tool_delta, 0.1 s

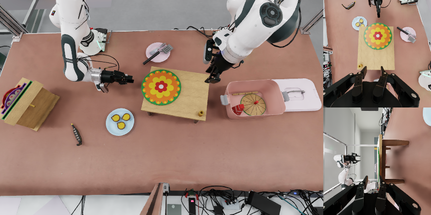R -204 856 493, 99 0 -14, 0 100 0, 40. L 200 664 394, -24 97 5, 18 0 98, 50. Camera 1046, -2 94 34, 100 2 0

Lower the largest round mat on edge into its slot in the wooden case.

R511516515499505499499 L500500500500500500499
